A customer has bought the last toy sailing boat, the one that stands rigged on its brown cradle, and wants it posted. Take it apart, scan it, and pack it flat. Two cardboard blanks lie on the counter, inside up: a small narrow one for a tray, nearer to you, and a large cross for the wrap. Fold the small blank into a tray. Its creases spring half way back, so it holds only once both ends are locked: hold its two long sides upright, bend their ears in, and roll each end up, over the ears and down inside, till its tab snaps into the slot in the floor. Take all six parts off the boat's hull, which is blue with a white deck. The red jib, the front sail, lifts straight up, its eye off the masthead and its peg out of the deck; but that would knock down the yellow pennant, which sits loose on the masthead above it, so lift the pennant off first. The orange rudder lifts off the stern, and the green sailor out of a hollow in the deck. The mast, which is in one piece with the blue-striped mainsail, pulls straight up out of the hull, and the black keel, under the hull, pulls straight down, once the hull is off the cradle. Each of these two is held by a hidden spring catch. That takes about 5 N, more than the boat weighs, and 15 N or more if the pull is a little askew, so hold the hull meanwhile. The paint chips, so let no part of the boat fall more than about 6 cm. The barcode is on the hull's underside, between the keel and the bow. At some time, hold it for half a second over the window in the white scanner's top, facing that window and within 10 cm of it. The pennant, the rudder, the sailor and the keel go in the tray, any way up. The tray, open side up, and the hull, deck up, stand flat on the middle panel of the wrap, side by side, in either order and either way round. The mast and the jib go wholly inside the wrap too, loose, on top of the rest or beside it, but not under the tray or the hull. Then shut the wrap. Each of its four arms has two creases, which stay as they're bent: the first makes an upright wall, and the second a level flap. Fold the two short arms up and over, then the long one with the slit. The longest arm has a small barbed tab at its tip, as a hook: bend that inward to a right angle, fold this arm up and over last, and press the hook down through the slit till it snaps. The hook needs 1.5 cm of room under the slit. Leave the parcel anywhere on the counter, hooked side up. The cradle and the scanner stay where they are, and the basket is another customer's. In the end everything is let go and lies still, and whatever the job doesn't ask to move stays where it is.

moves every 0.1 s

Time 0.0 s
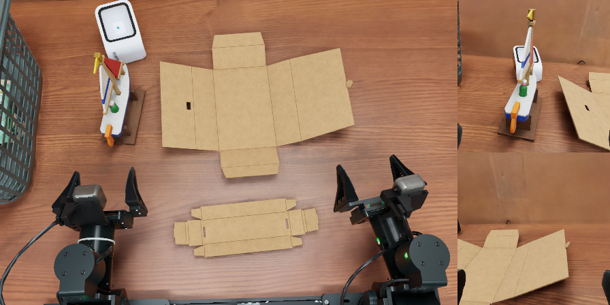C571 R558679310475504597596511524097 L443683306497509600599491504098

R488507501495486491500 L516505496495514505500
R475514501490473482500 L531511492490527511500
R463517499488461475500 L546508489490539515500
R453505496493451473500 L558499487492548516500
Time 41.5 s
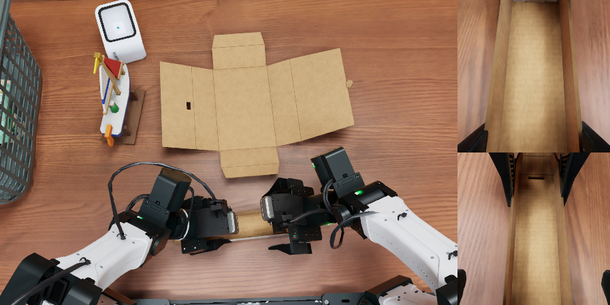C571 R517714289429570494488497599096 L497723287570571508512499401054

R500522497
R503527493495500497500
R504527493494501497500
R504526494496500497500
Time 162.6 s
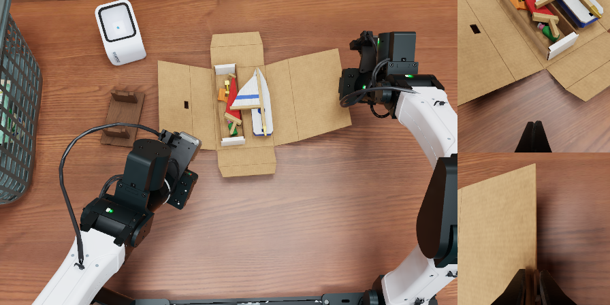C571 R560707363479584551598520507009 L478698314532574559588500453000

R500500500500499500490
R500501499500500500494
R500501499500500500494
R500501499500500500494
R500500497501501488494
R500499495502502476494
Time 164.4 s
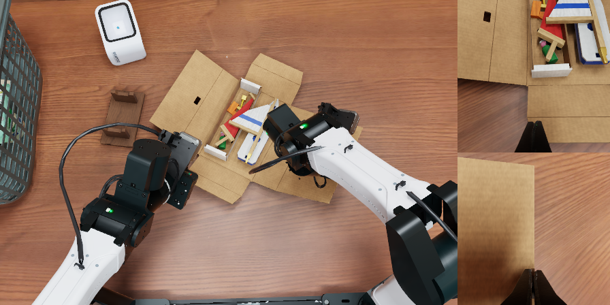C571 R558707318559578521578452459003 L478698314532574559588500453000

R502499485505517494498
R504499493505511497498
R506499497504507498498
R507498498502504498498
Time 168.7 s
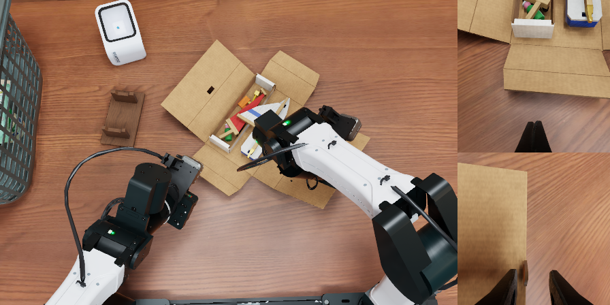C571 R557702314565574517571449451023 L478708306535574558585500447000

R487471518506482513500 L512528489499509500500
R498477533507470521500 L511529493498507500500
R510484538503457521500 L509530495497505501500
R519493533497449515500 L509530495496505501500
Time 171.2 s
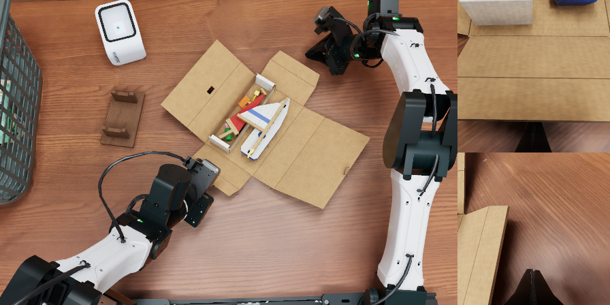C571 R543718387430567525549520585000 L485723310539575554581499442000

R489519489493499505500
R490516490494499504500
R493509493496499503500
R496503498
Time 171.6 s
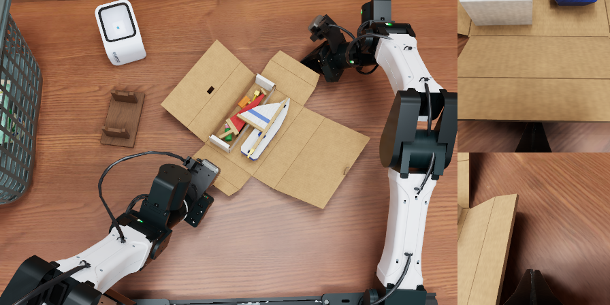C571 R541723384427565520547526585000 L485723310539575554581499442000

hold
hold
hold
hold
R496492493 L506492506
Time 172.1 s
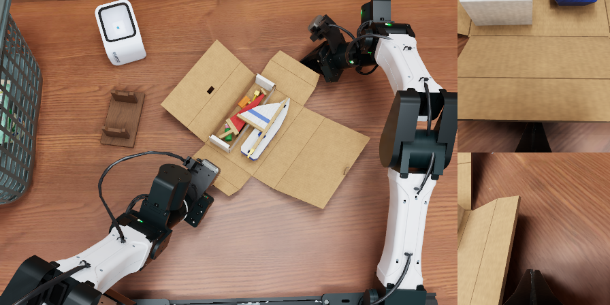C571 R541723384426565520547527584000 L485723310539575554581499442000

R491483486 L513485511
R487470481 L517477518
R485457482503500498500 L518475520
R478452478504499499500 L521476527
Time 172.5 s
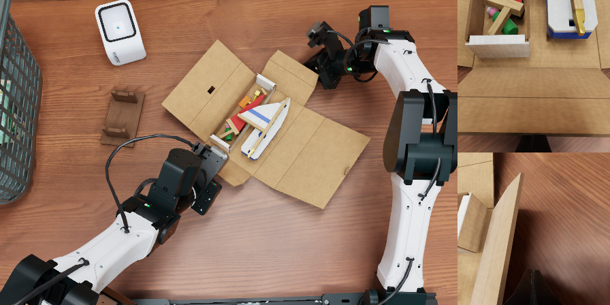C571 R538720377426565519547530583000 L490716316539575553581499441000

R475453475504499499500 L522484527
R475459473504500499500 L519497524
R477464473504501498500 L517506520
R483472479503501498500 L510506512
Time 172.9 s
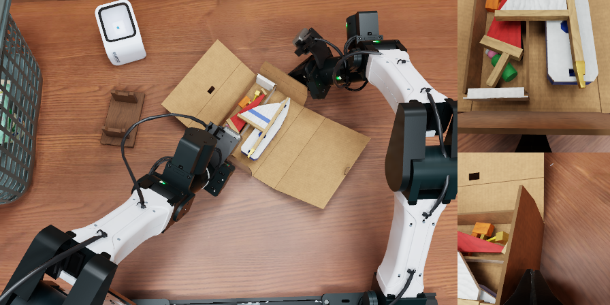C571 R530713368426565518546529584000 L496715323539575553581499441000

R487479484503501499500 L506501506
R490485488503501500500 L504497503
R489489486 L504496503
R489489487 L504496503
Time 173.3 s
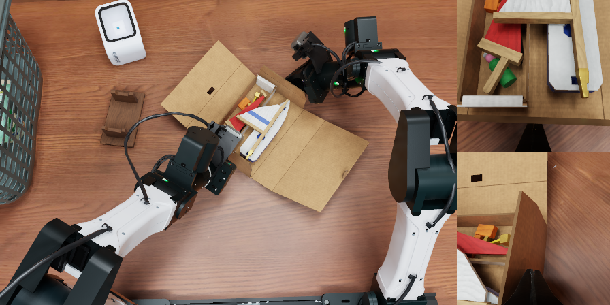C571 R529712366428565523549525584000 L496716324539576552581499442000

R488488488 L504496502
R487488489 L504496502
R487488489 L504496502
R487488489 L503496503
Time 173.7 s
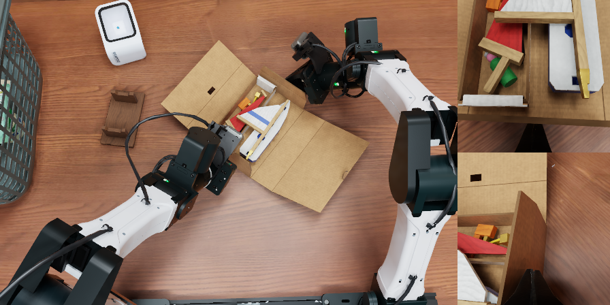C571 R530712366428565523549525583000 L496716324538576553582499442000

R487488489500497501500 L503496503
R487488491500497502500 L504496503
R487488492500497504500 L503496503
R486488492500496504500 L503496503
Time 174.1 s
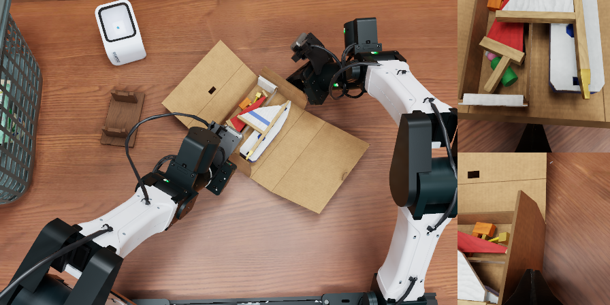C571 R530712366431568524551523583000 L496716324538576553582500442000

R486489492500496505500 L503496503
R486489493500496505500 L503496503
R486489493500496505500 L503496503
R486489493500496505500 L503496503
R486489493500496505500 L503496503
R486489493500496505500 L503496503
R486489493500496505500 L503496503
R486489493500496505500 L503496503
R497492499500496505500 L503496503
R507495506500497505500 L503496503
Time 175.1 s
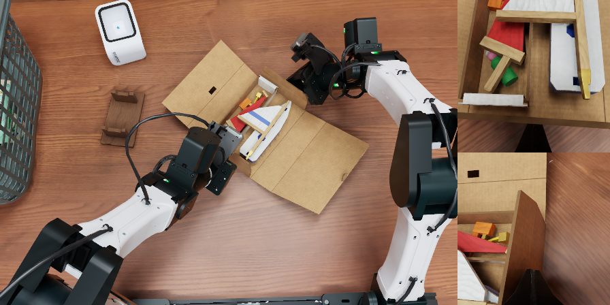C571 R530712366431568524551523583000 L496716324538576553582500442000

R505487506500496505500 L503496503
R501481507502496506500 L503496503
R500485508503497505500 L503496503
R501490508504498504500 L502496502
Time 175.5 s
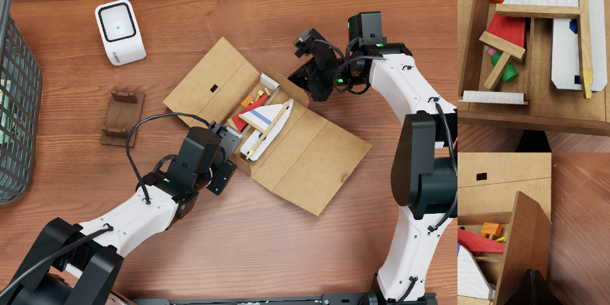C571 R531709365430568521550526583000 L496716324538576553582500442000

R501493507503498504500 L502496502
R502494507503498504500 L502496502
R502493507503498504500 L502496502
R502493507503498504500 L502496502
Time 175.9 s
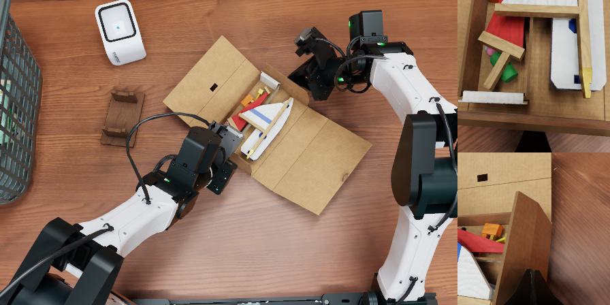C571 R531707366428566521549526583000 L497716324538576553582500442000

R501496506503498503500 L501497501
R502501503
R503504502
R503504502
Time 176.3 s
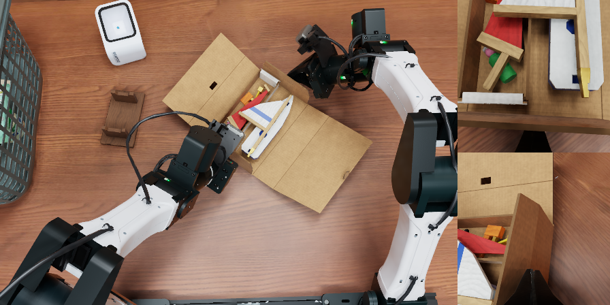C571 R531706366426564521546526585000 L497715325538575554582500442000

R502502502
R502500502
R502500501
R502500501
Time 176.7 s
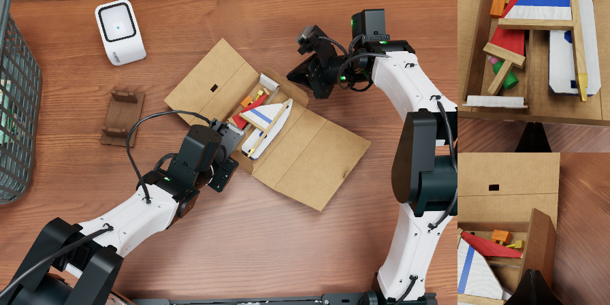C571 R530706366425563520546527585000 L497715325539574555582500442000

R502502502 L498503497
R502502501 L498503497
R502502502 L499503497
R502502501 L499503497
R502501501 L499503497
R502501501 L499503497
R496502496 L499503497
R491502491 L499503497
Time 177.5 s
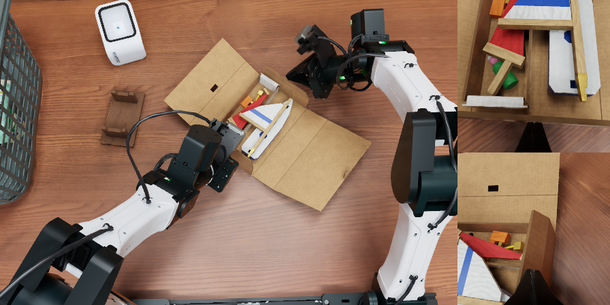C571 R530707366425563521546526585000 L497715325539574554582500442000

R491504488 L498502498
R493502486497501498500 L498503498
R492504484497501499500 L499502498
R491506482497500499500 L498502498
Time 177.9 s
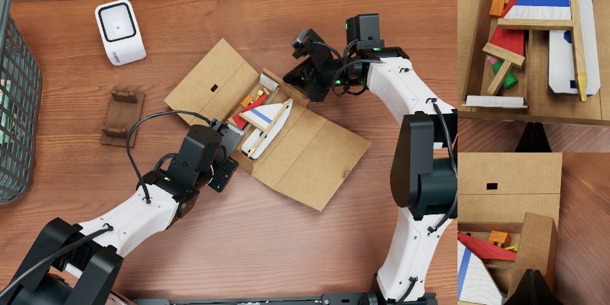C571 R528708365427564523547523585000 L497715325539574554582500442000

R492504483496500500500 L499502498
R494503485496500500500 L499502498
R496501489497500500500 L499502498
R498500491 L499502498
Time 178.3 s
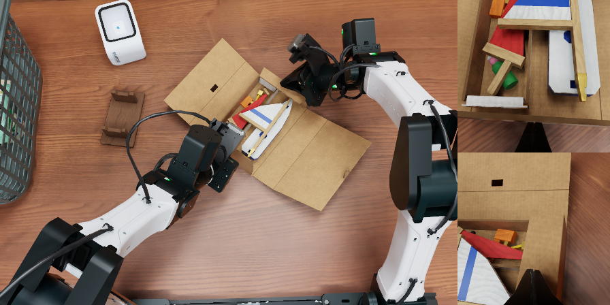C571 R527709363427564522546524585000 L497715325539574554581500442000

R498499492 L499502498
R498499492 L499502498
R499499493 L498502498
R500498496 L498503498
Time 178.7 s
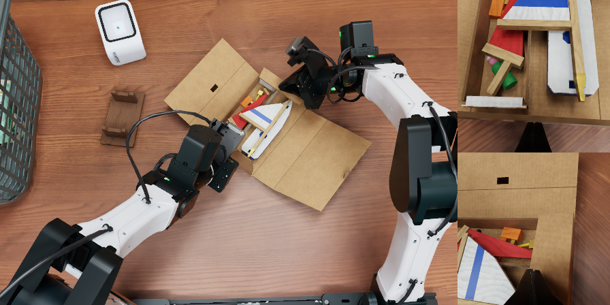C571 R526710361426565520546526585000 L498714325539574554581499442000

R502498499 L498503499
R502498501 L498503499
R502498501 L498503499
R502498501 L498503499
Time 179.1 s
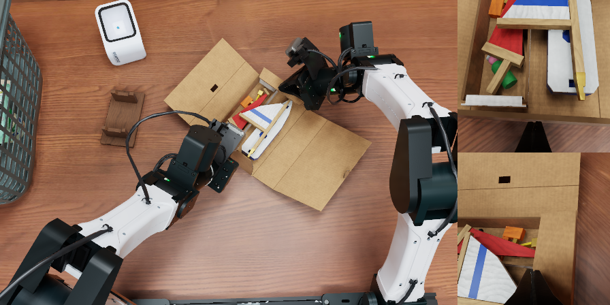C571 R526710361426565520546526585000 L497715325539574554581499442000

R502498502 L499502499
R502498502
R501498502
R501498502
R501499502
R501499502
R504499504
R506500506
R504506504
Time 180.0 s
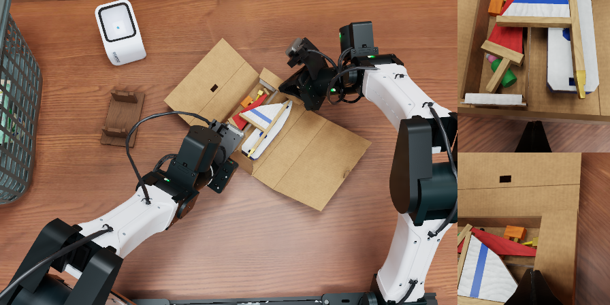C571 R526710361427565519546527585000 L497715325539575554581499442000

R503512503
R503512503
R503513500
R504501500 L497494500
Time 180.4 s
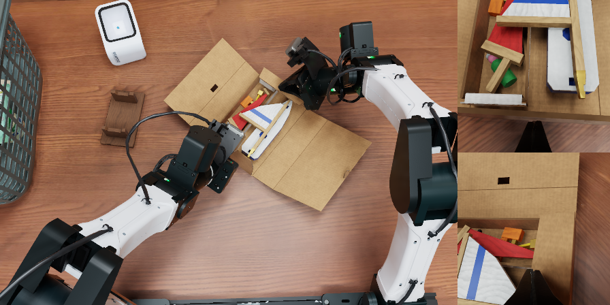C571 R526710361426564521546525585000 L497715325539575554581499442000

R505488502499501500500 L495486500
R520489523 L497477503
R533489547503501500500 L501469508504500498500
R528505545506500500500 L505471512505500497500
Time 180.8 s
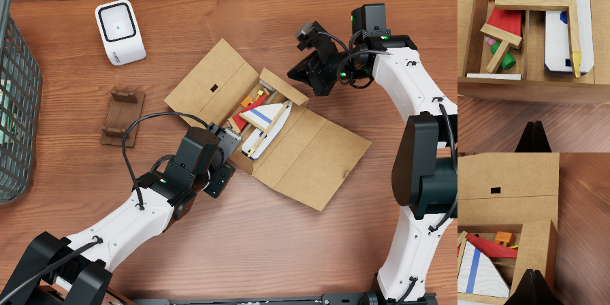C571 R530704366427566520548528583000 L495714321537578550581499442000

R514531522503498500500 L507474515506500497500
R496541498499496501500 L507480515505500497500
R486537490499496501500 L506483514504500498500
R483531483497496501500 L510484518504500498500
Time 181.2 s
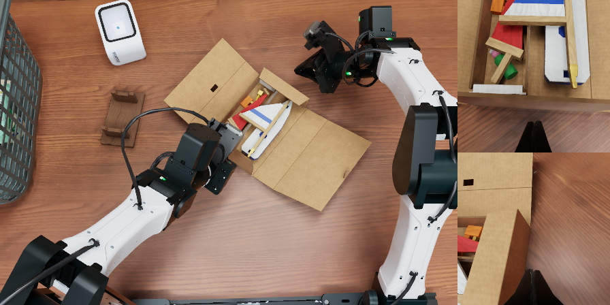C571 R535711371428565524549524584000 L496710323538577552581499442000

R482522481497497501500 L514486522504500498500
R488512489 L514493522503500498500
R493504494 L513502519
R496498499 L510500515
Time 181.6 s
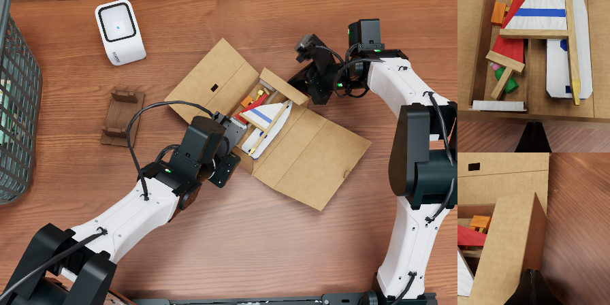C571 R532715367428566521548525584000 L498711326538577552581499442000

R496499499 L509494514503500498500
R495499498 L509491513504500498500
R495499498 L509490513504500498500
R496499498 L509490513504500498500
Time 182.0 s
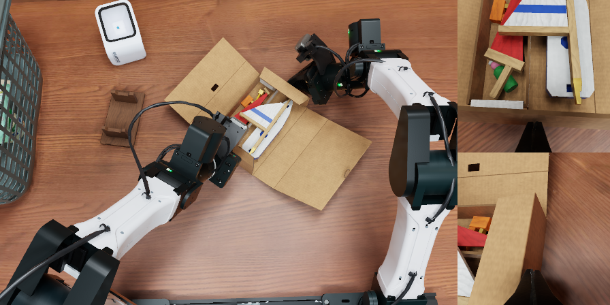C571 R532715367428566522548525584000 L498712326538577552581499442000

R496499498 L509490513503500498500
R495500497 L508491512503500498500
R495500496498499502500 L507490510503500498500
R495500496498499502500 L505491507503500498500
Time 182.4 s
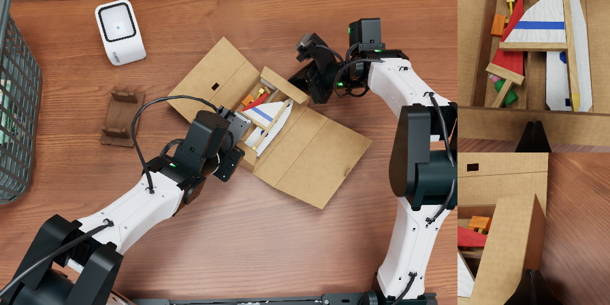C571 R532715368428566522548524584000 L501709330540574554581500441000

R495500496498499502500 L501498501
R497501498 L496507495
R498501498 L495508494497500501500
R498500499 L496507494
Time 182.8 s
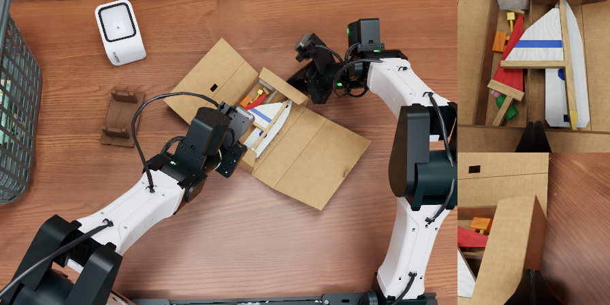C571 R531715367427565522548525584000 L502708331540573555581500441000

L495507495
L495507495
L496506496
L496506496
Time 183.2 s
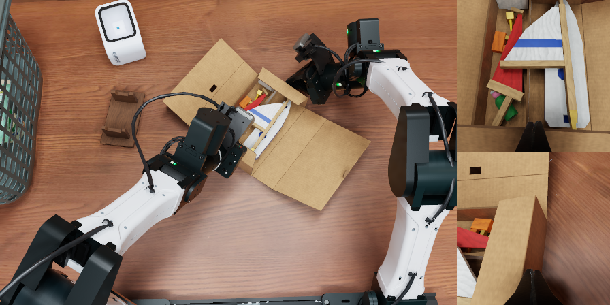C571 R531715367427565521547526584000 L501708331540573555581500441000

L497506496
L498504497
R502502501 L499502498
R502502501
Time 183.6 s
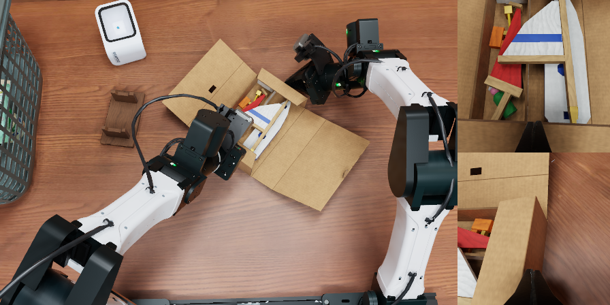C571 R530715367426564521547526584000 L501709330540574554581499441000

R502502501
R502502501
R502502501
R502501501
R502502501
R502501501 L499503501
R502501501 L496506501501499500500
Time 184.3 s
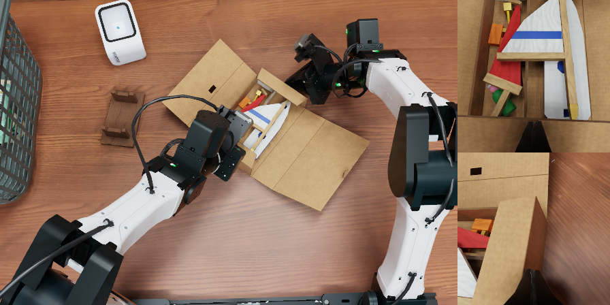C571 R530715367426564521547526584000 L501710329540574554581499441000

R502501501 L497510501
R502501501 L496513501
R506495506 L496512500
R511489511 L496512500
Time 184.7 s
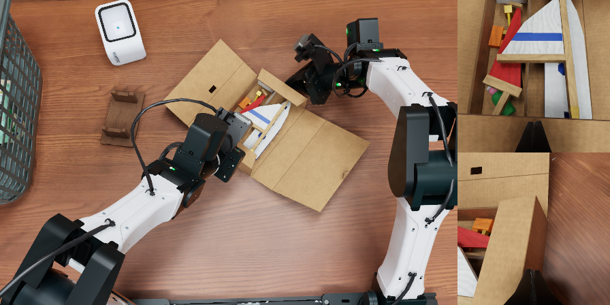C571 R531714366427566519547528584000 L501710329541573555581499441000

R511466511 L495499499
R509449510504500501500 L494486498
R520450493506500501500 L488468506
R533451478509500500500 L486448520
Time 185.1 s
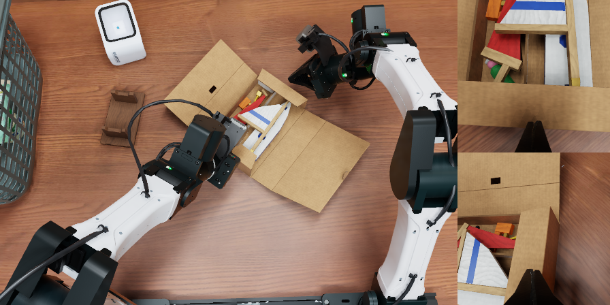C571 R532704363427566515547533582000 L497711325536580548581498442000

R547460460509501500500 L474444546508500497500
R554474448508502499500 L463447563511501496500
R551487440506506497500 L454462568508504497500
R546492438505511494500 L454476565505507498500
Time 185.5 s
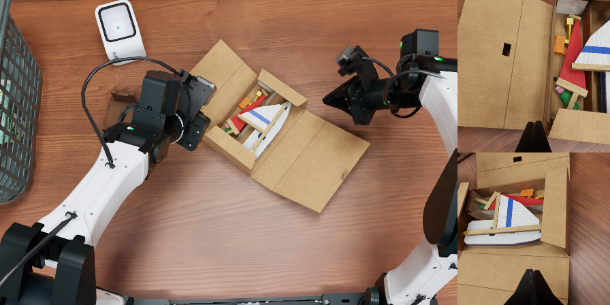C571 R548696344428566521552531580000 L481700342536578552584497446000

R540493436505520490500 L461487565501514496500
R538495437503529486500 L466489566499518494500
R537499434498537485500 L473492571498523490500
R539503435495543485500 L477495573497527488500
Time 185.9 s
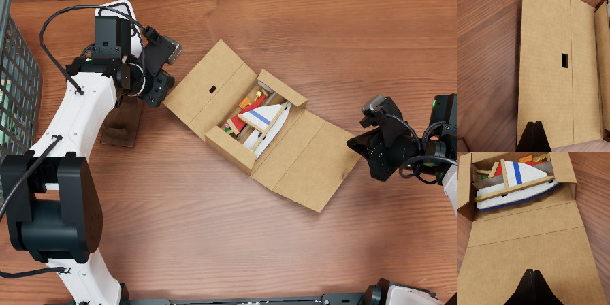C571 R557693320445572541574519565000 L467702361546582534577482438000

R539509439494544485500 L486502563500525488500
R539512443493545485500 L492507553505522489500
R530524465493534489500 L504513529507516492500
R521533487495524493500 L512517516510511495500
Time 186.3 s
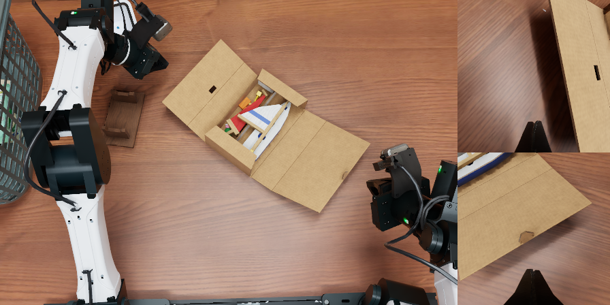C571 R564695303472578555593509535000 L463709375559578521563472427000

R511542500495515496500 L514521505508506497500
R504543503496510497500 L513527497504504498500
R501538506497507498500 L516521492502503498500
R499536507497506498500 L521512491503503499500
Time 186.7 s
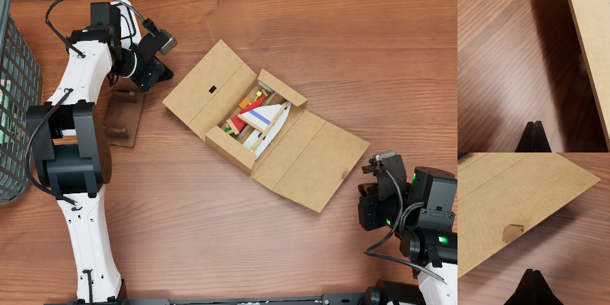C571 R563707305476579556595508529000 L466721373561577521561472425000

R495530509497506498500 L518500495504502499500
R491523511497506498500 L512487501505502499500
R497515507498506498500 L506477508507501499500
R505510503498507498500 L503475510507500499500
